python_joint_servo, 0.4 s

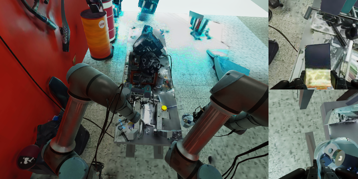R joints 50 -60 125 -147 -79 -31, 455 -449 104, 2 23 -97, 17 96 23, 8. L joints 55 -49 117 -166 -80 131, 564 130 75, 22 6 -97, 26 -97 0, 53. Camera -108 46 1123, 65 1 -76, 4 -100 2
right.servo_j([0.864, -1.050, 2.179, -2.564, -1.380, -0.541])
right.gripper.move(0.008)
left.servo_j([0.967, -0.860, 2.047, -2.902, -1.396, 2.288])
left.gripper.move(0.053)

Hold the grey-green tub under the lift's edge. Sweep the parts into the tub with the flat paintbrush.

right.servo_j([0.917, -1.044, 2.204, -2.607, -1.373, -0.488])
right.gripper.move(0.000)
left.servo_j([0.967, -0.839, 2.044, -2.920, -1.396, 2.288])
left.gripper.move(0.014)
